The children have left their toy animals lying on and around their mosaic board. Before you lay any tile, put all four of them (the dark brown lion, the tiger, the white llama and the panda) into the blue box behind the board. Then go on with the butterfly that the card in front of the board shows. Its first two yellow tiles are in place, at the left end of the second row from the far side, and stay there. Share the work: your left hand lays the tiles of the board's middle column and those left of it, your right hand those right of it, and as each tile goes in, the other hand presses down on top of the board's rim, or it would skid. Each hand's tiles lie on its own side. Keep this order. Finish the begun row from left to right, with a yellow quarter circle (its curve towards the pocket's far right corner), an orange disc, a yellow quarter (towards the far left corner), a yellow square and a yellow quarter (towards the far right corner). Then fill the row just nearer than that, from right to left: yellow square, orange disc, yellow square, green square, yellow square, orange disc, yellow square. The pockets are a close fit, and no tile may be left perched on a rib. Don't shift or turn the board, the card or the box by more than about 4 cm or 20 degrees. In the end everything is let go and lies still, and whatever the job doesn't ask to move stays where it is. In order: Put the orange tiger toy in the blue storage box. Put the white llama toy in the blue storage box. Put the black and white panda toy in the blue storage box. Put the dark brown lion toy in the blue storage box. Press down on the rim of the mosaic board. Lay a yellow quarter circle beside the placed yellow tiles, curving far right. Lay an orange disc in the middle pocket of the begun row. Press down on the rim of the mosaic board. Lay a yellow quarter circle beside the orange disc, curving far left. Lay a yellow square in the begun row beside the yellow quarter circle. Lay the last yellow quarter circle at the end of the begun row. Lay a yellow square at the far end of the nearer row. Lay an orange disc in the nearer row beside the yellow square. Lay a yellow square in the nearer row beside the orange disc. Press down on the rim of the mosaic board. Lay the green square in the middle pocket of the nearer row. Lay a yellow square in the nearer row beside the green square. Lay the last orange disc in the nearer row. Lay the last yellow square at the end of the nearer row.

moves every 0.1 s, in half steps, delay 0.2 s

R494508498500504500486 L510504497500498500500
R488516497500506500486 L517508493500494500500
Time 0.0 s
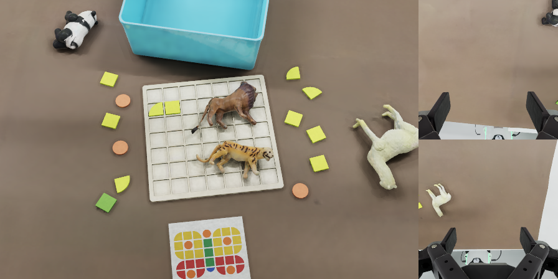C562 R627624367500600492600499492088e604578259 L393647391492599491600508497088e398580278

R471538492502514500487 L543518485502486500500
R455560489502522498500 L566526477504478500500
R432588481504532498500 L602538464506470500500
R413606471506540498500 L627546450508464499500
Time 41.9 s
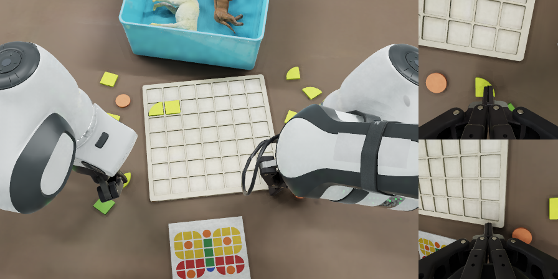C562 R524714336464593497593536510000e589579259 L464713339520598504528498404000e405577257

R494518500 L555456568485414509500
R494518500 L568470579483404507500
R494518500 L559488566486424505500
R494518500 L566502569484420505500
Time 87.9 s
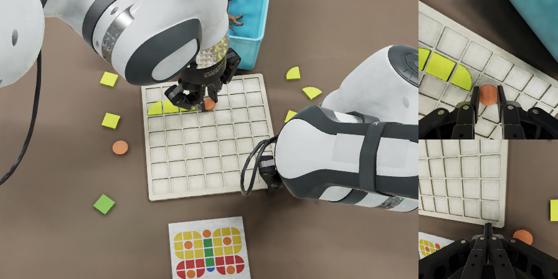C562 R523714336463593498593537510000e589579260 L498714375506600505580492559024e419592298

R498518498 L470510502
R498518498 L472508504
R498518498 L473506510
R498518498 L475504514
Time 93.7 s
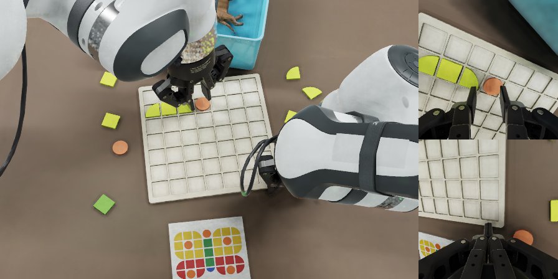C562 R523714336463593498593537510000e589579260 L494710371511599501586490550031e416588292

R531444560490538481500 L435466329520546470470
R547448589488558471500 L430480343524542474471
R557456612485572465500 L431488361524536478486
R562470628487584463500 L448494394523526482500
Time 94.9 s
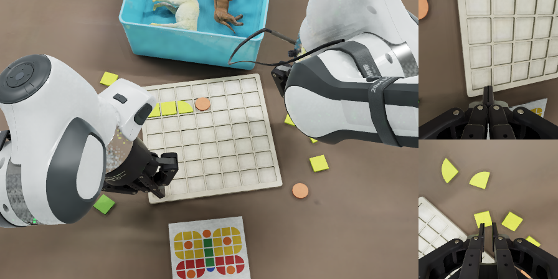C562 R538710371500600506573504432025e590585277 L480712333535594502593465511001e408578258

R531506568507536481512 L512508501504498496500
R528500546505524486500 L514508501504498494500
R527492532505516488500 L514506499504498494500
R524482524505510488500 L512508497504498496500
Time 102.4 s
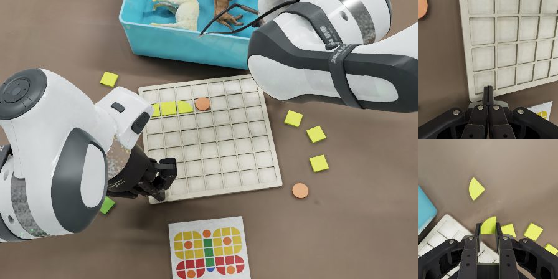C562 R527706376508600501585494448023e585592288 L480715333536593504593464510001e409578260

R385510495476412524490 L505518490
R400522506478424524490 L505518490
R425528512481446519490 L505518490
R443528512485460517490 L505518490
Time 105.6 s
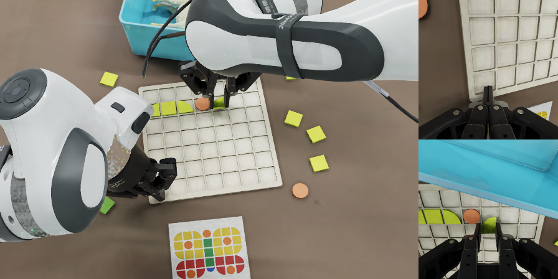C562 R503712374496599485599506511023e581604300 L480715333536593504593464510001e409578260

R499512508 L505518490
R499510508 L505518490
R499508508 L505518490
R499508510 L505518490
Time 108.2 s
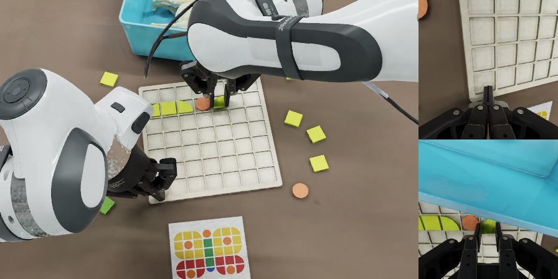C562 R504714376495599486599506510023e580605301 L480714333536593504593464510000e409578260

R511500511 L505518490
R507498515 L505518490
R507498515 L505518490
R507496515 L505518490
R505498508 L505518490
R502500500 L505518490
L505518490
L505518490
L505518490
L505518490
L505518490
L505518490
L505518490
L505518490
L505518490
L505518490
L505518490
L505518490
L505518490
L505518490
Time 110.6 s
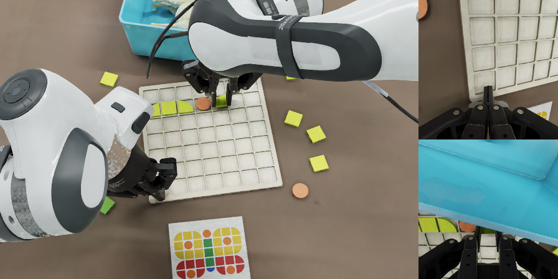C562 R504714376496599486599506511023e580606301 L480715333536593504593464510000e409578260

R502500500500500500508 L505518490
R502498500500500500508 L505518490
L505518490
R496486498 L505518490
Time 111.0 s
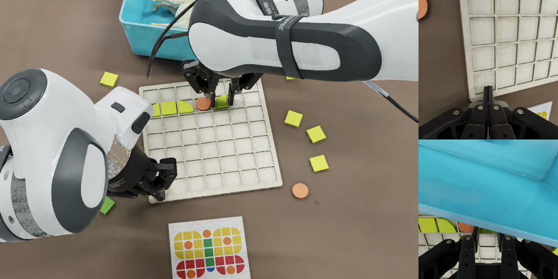C562 R504715376497599486599505511033e580606301 L480715333536593504593464510000e409578260

R496484498 L505518490
R496474498 L505518490
R496462498 L505518490
R506452494504498502500 L505518490
R517444487506496504500 L505518490
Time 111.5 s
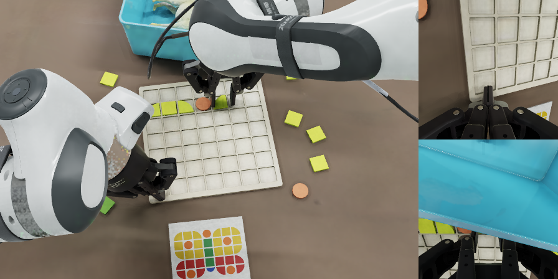C562 R504714377497599486599505511031e581606301 L480715333536593504593464510000e409578260

R544444473512490503500 L505518490
R573444458516486505500 L505518490
R610456439524480504500 L505518490
R641468425533476506500 L505518490
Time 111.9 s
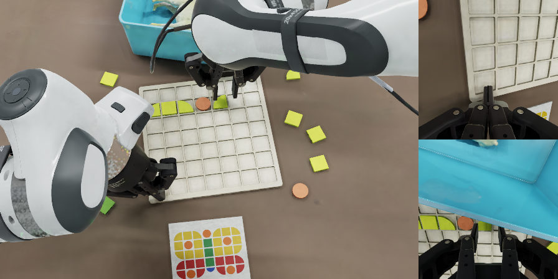C562 R507710378496599488599506515031e583601298 L480715333536593504593464510000e409578260

R660484411536476503523 L505518490
R671496403538476503523 L505518490
R657508404534480501522 L505518490
R638514413530484500510 L505518490
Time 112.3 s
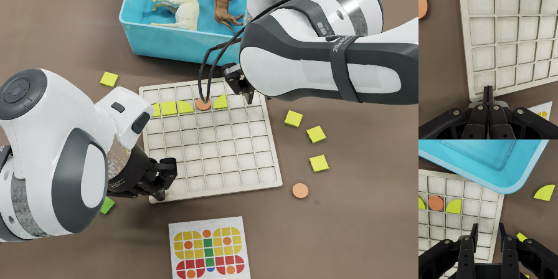C562 R525708373494600503595505530044e590590286 L480715333536593504593464510000e409578260

R603518430524490500500 L505518490
R574518446518494501500 L505518490
R545516464512500501500 L505518490
R528514478508502501500 L505518490
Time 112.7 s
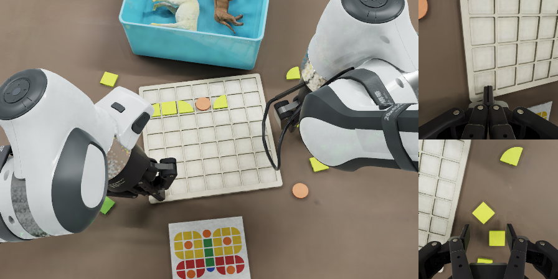C562 R541713363494599513592501540054e593583273 L480715333536593504593464510000e409578260

R521506488508504501500 L505518490
R517502493508502501500 L505518490
R516498495508504501500 L505518490
R514498495506504502500 L505518490
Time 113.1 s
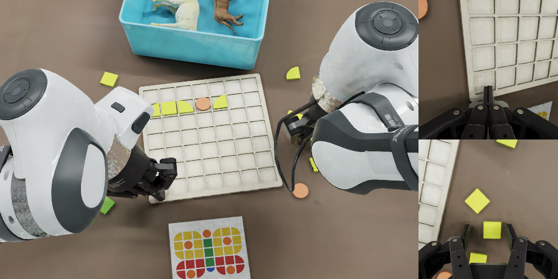C562 R542716361493599514592501540054e593582271 L480715333536593504593464510000e409578260

R514496495506504502500 L505518490
R512496495506504502500 L505518490
R512496495506504502500 L505518490
R512496495506504502500 L505518490
R512496495506504500500 L505518490
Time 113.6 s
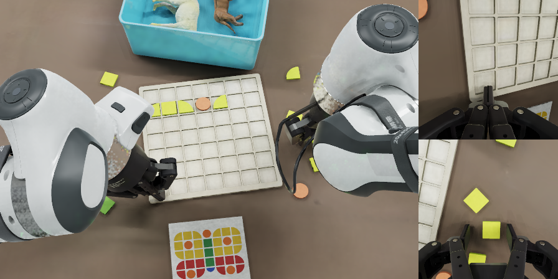C562 R543716361493599515592501540054e593582271 L480715333536593504593464510000e409578260

R512494493 L505518490
R508490495 L505518490
R506490494 L505518490
R504492496 L505518490
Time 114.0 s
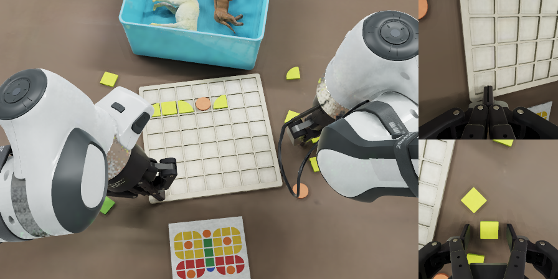C562 R544717361492598516592501539054e593582271 L480715333536593504593464510000e409578260

R500494498 L505518490
L505518490
R496500500 L505518490
R496502500 L505518490
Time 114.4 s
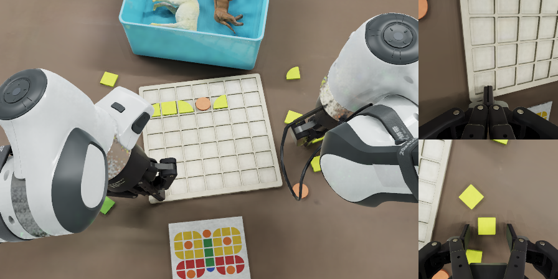C562 R545715361493598518592499538054e593581269 L480715333536593504593464510000e409578260

R498504500 L505518490
L505518490
L505518490
L505518490
L505518490
L505518490
L505518490
R496506502 L505518490
R496508502 L505518490
R496506502 L505518490
R496506500 L505518490
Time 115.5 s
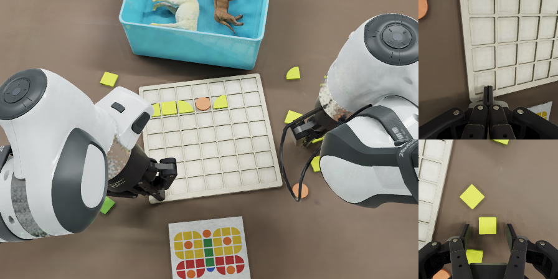C562 R544715361494598518592499538054e593581269 L480715333536593504593464510000e409578260

R496506502 L505518490
R496506502 L505518490
R496506502 L505518490
R496506502 L505518490
R496506502 L505518490
R496504502 L505518490
R496502504 L505518490
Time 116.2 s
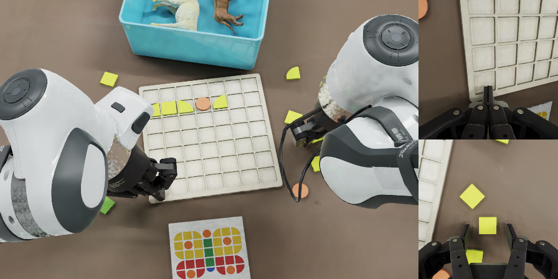C562 R544716360494598518592499538054e593581269 L480715333536593504593464510000e409578260

R496500504 L505518490
R496498506 L505518490
R496498506 L505518490
R498498504 L505518490
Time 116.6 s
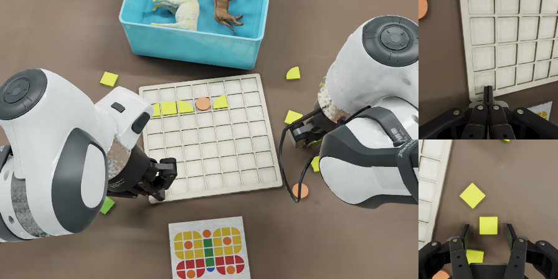C562 R544716360493598517592499538054e593581270 L480715333536593504593464510000e409578260

L505518490
L505518490
L505518490
L505518490
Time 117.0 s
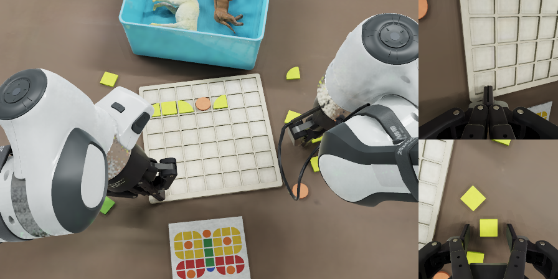C562 R544716361493598517592500538054e593581270 L480715333536593504593464510000e409578260

R500498498 L505518490
R500496498 L505518490
R500496498 L505518490
R500496498 L505518490
R500496498 L505518490
R500496498 L505518490
R500496498 L505518490
R502496498 L505518490
R502496498 L505518490
R502496498 L505518490
R502496498 L505518490
L505518490
L505518490
L505518490
L505518490
L505518490
L505518490
R500498498500500500460 L505518490
R500500498500500500460 L505518490
R500500498500500500460 L505518490
R502500498500500500462 L505518490
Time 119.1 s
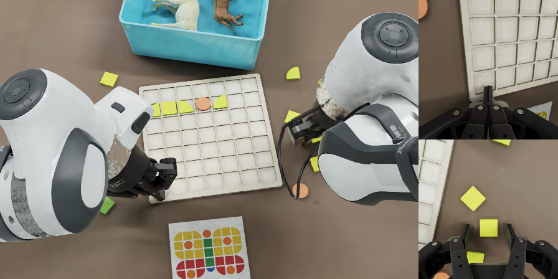C562 R544716361493598517592499538039e593581270 L480715333536593504593464510000e409578260

R502498498500500500476 L505518490
R502498498500500500477 L505518490
R502494498500498500477 L505518490
R502492498 L505518490
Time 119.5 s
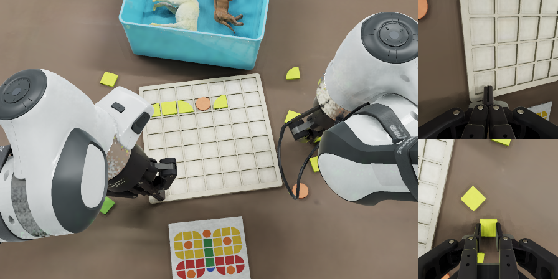C562 R544716361493598517592500538024e593581270 L480715333536593504593464510000e409578260

R498480500498500500490 L505518490
R496472502 L505518490
R479462512494504500490 L505518490
R462456521490508503490 L505518490
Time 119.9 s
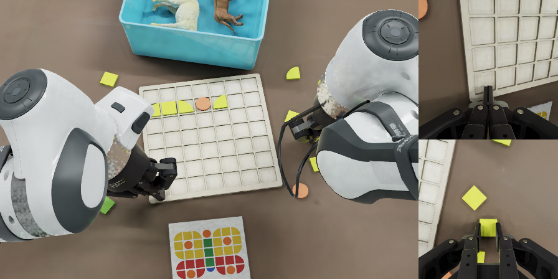C562 R543714361493598516593500538024e593581268 L480715333536593504593464510000e409578260

R429458536482514503490 L505518490
R404460550474522504490 L505518490
R374478562466528505490 L505518490
R353502576460532507490 L505518490
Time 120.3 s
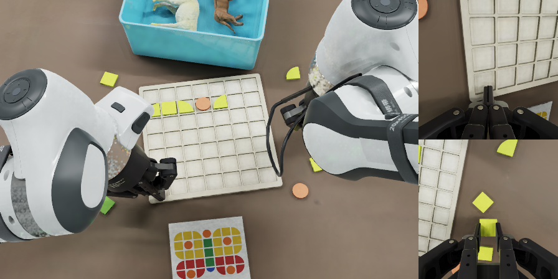C562 R537705362495599511594501533024e592582270 L480715333536593504593464510000e409578260

R358532581460532507490 L505518490
R372556584462530505490 L505518490
R408572577470524502490 L505518490
R435574567478520500490 L505518490
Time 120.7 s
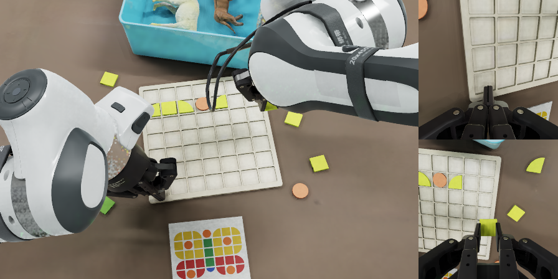C562 R518700368493600494598508520024e589588282 L480715333536593504593464510000e409578260

R466568553488514499490 L505518490
R487556541496510496490 L505518490
R500544532500506496490 L505518490
R506534526502506494490 L505518490
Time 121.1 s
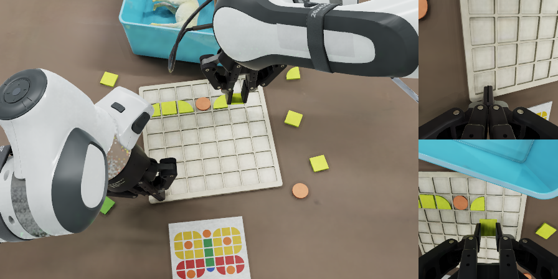C562 R509706373490598485598512513024e585597295 L480715333536593504593464510000e409578260

R508528523504504494490 L505518490
R508528523504504494490 L505518490
R508528523504504494490 L505518490
R510528523504504494490 L505518490
R506528522502504496490 L505518490
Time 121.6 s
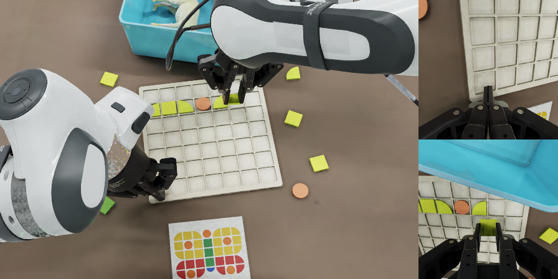C562 R509707373490598485599512512024e585599296 L480715333536593504593464510000e409578260

R499524516 L505518490
R497516512 L505518490
R494506506 L505518490
R496498504 L505518490
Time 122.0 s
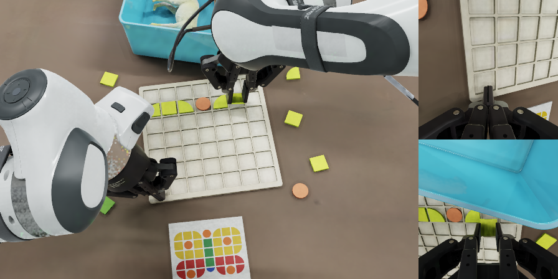C562 R510711376492599485599509510024e584601298 L480715333536593504593464510000e409578260

R498494500 L505518490
R500492498 L505518490
R502494496 L505518490
R504496496 L505518490
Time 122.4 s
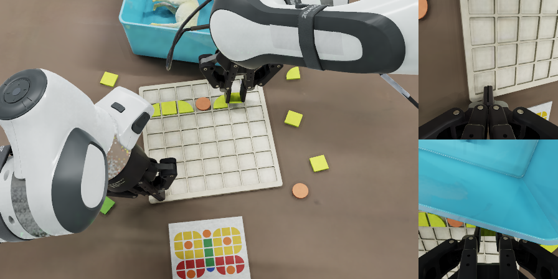C562 R509712377492599485599510510024e584602299 L480715333536593504593464510000e409578260

R504496496 L505518490
R504496496 L505518490
R504496496 L505518490
R504496496 L505518490
R504496496 L505518490
R504498496 L505518490
R506502494 L505518490
R506508494 L505518490
R506512496 L505518490
R504516498 L505518490
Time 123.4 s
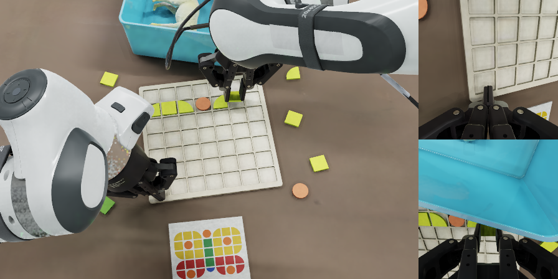C562 R509711377492599486599510510024e584602299 L480715333536593504593464510000e409578260

R504518500 L505518490
R504518500 L505518490
R504518502 L505518490
R504516502 L505518490
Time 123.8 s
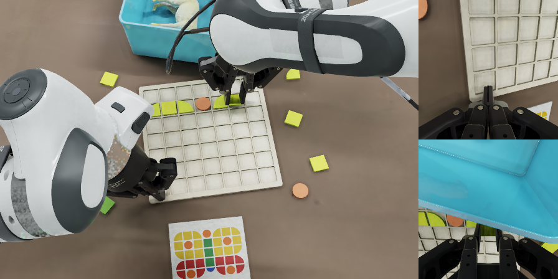C562 R509713376492599486599510510024e584602299 L480715333536593504593464510000e409578260

R502514502 L505518490
R502512504 L505518490
R502510504 L505518490
R502510504 L505518490
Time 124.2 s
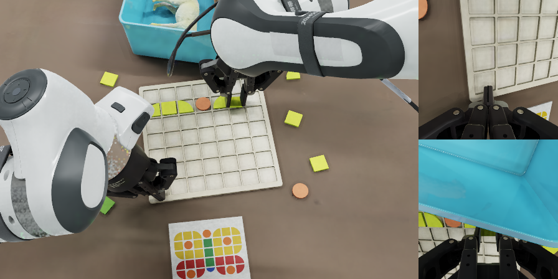C562 R510713375492599486599510510024e584602299 L480715333536593504593464510000e409578260

R500510504 L505518490
R500508504 L505518490
R498508502 L505518490
R498508502 L505518490
R498508502 L505518490
R498508502 L505518490
R498508502 L505518490
R498508502 L505518490
R498508502 L505518490
R498506502 L505518490
R498506502 L505518490
R504506506 L505518490
R513506509 L505518490
R519506513 L505518490
R525506516 L505518490
R525506514 L505518490
R519504511 L505518488
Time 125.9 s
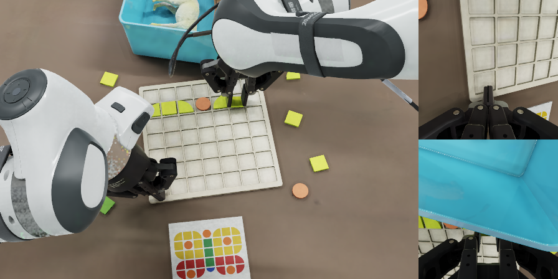C562 R510714376492599486599510510024e584602299 L480715333536593504593464510000e409578260

R515502513 L505518488
R513500517 L505518488
R510498521 L505518488
R508498523 L505518488
R508498523 L505518488
R508498519 L505518488
R505500508 L505518488
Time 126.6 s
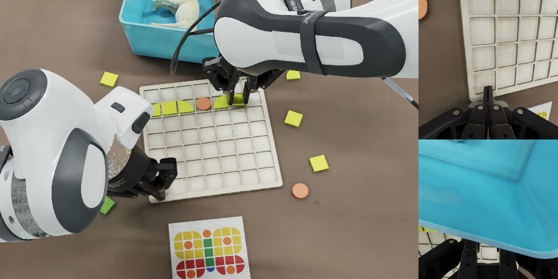C562 R511714378492599487599510509024e584602299 L480714333536593504593464509000e409578260

R502500502 L503518488
L503518488
L503518488
L503518488
L503518488
L503518488
L503518488
L503518488
L503518488
L503518488
L503518488
L503518488
L503518488
L503518488
R502500502498498500514 L503518488
R502500500498498500508 L503518488
R502498500498498500508 L503518488
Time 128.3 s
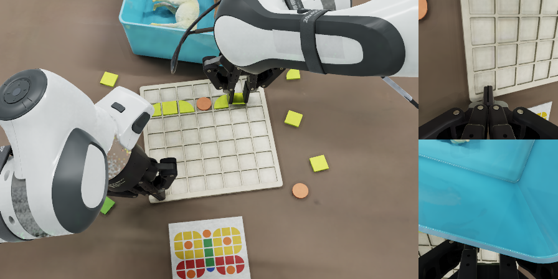C562 R511714378492599486599510510024e584602300 L480714333536593504593464510000e409578260

R500496500 L503518488
R498488498 L503518488
R498484498 L503518488
R498474496 L503518488
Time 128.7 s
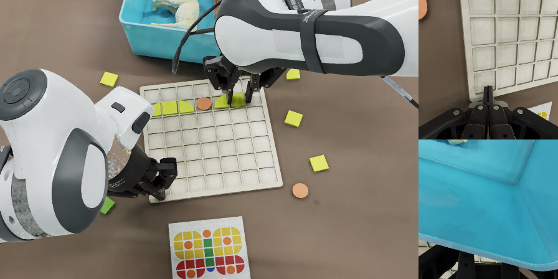C562 R511715378492599486599510510031e584603300 L480714333536593504593464510000e409578260

R498464496 L503518488
R502452496500494500500 L503518488
R504442496502488502500 L503518488
R514438495504472506500 L503518488
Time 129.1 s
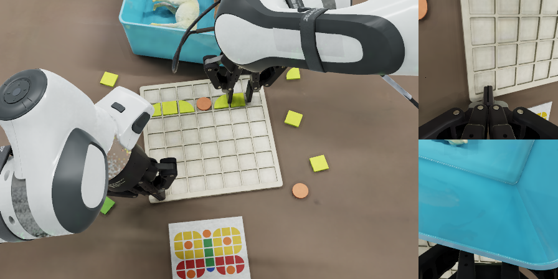C562 R511714378492599486599510511031e584603300 L480715333536593504593464510000e409578260

R525436492507458508500 L503518488
R543440491511438511500 L503518488
R557446488515424511500 L503518488
R571460490519406513500 L503518488
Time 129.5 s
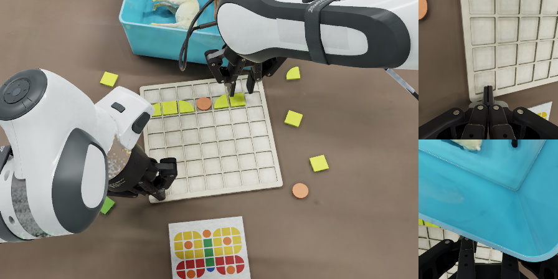C562 R513710381490599487594513530031e586602300 L480715333536593504593464510000e409578260

R578472494523394512500 L503518488
R581480506527388514523 L503518488
R579486516529384512523 L503518488
R574492522529392510522 L503518488
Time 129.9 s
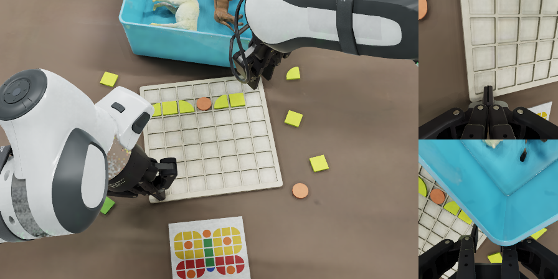C562 R523708384488599490565516574032e593600299 L480715333536593504593464510000e409578260

R566494527527398508510 L503518488
R552502522525416506500 L503518488
R538508521521430506500 L503518488
R521518510514450505500 L505518488
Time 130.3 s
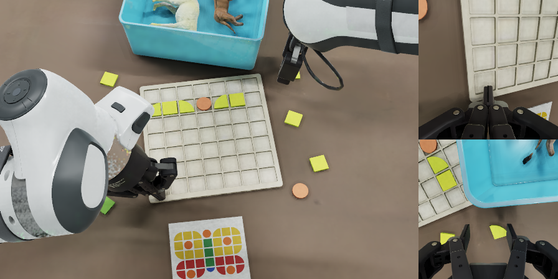C562 R535710391487599495517507598054e599599299 L480715333536593504593464510000e409578260

R508522503510466503500 L503518488
R498522496506480504500 L503518488
R491516493504490504500 L505518488
R491508491504496502500 L505518488
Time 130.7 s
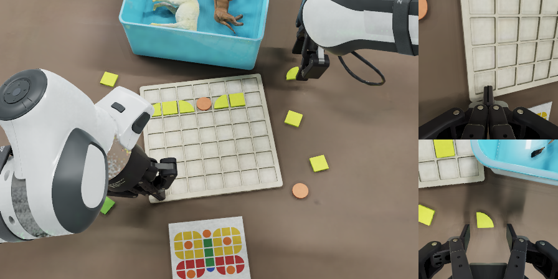C562 R539714394486599497496502600054e602600300 L480715333536593504593464510000e409578260

R493500490 L503518488
R495494490 L503518488
R495492488 L503518488
R495492488 L503518488
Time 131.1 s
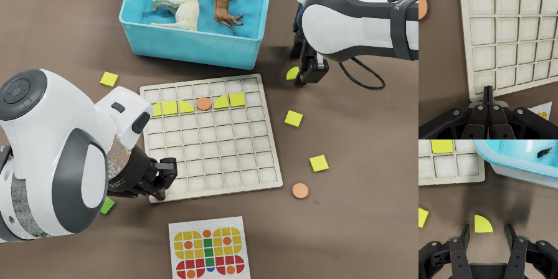C562 R538717394486599497493502600054e602602302 L480715333536593504593464510000e409578260

R495492488 L503518488
R495492488 L503518488
R497492488 L503518488
R499492488 L503518488
R505492490 L503518488
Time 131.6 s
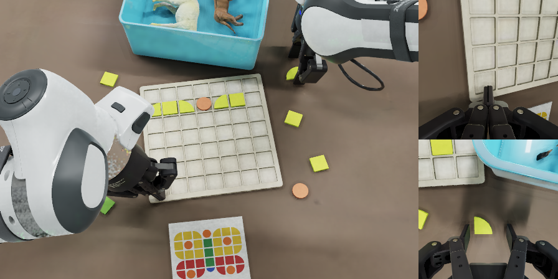C562 R537717394485599499493500600054e603602302 L480715333536593504593464510000e409578260

R507492491 L503518488
R507492491 L503518488
R508492493 L503518488
R506492496 L503518488
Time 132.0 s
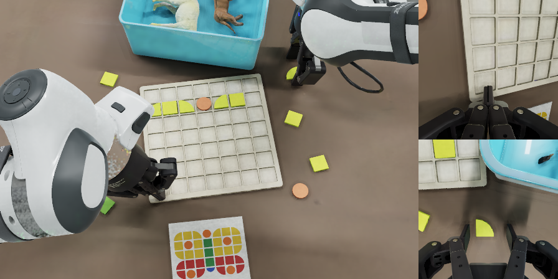C562 R537717393485599499492500600054e603602301 L480715333536593504593464510000e409578260

R502492500 L503518488
R500494502 L505518488
R498496504 L503518488
L503518488
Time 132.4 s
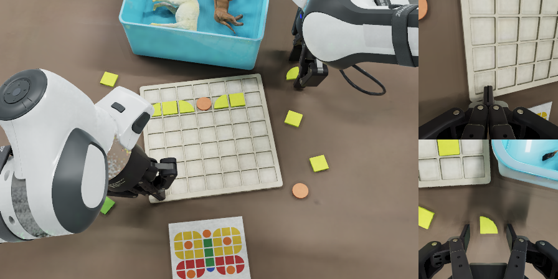C562 R538716392486599499493500600054e603601300 L480715333536593504593464510000e409578260

L503518488
L503518488
L503518488
L503518488
L503518488
L503518488
L503518488
L503518488
L503518488
R498502502500500502460 L503518488
R498502502500500502460 L505518488
